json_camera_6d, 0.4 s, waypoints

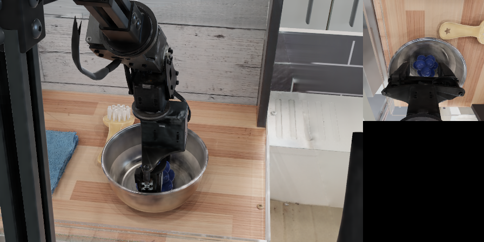R -30 59 623, -1 77 64, 12 -63 77, 56. Camera 471, 0 -77 -64
{"arm": {"position": [-0.030, 0.059, 0.623], "rotation": [-0.993, -0.084, 0.087, 0.121, -0.631, 0.766], "gripper": 0.056}}

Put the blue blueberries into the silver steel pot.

{"arm": {"position": [-0.031, 0.006, 0.582], "rotation": [-0.994, -0.066, 0.089, 0.111, -0.643, 0.758], "gripper": 0.056}}
